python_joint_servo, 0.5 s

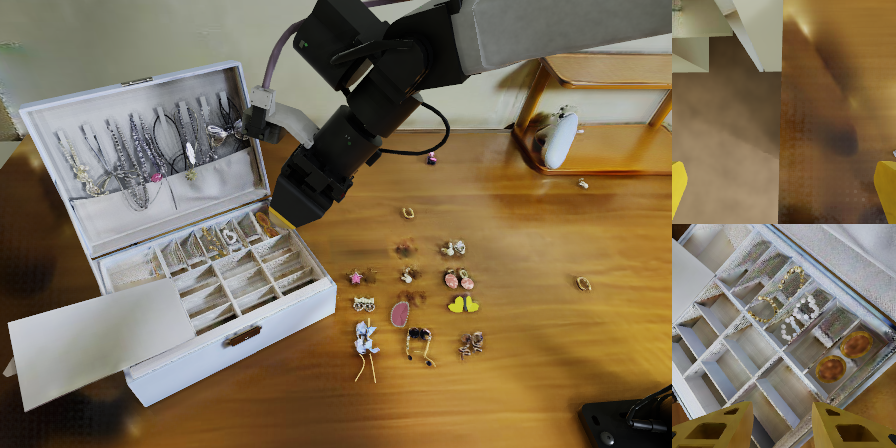R joints 49 109 81 -34 -26 -12, 240 -4 109, -6 61 -79, 92 -27 -29, 29. L joints 13 77 98 -84 7 12, 270 445 304, 46 -1 -89, 0 -100 1, 94. Camera -119 -15 453, 69 -10 -71, -9 -99 4
right.servo_j([0.859, 1.902, 1.420, -0.598, -0.454, -0.210])
right.gripper.move(0.029)
left.servo_j([0.234, 1.337, 1.702, -1.475, 0.121, 0.205])
left.gripper.move(0.094)

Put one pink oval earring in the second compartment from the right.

right.servo_j([0.898, 1.854, 1.424, -0.780, -0.287, 0.195])
right.gripper.move(0.033)
